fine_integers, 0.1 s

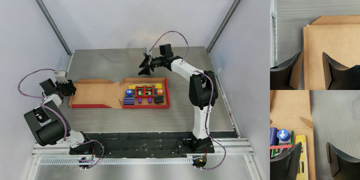R 449 -5 148, 6 95 -30, 100 -7 -1, 48. L 358 450 75, 82 -6 -56, -5 -100 4, 40. Camera -112 24 853, 50 1 -87, -1 -100 -2
44902,-486,14768,-14943,-13845,-10824,4839,35774,44953,7513,27259,-463,14417,3981

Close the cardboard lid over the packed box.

44904,-484,14763,-14952,-13841,-10818,4734,36083,46344,7791,27506,32,15002,4034
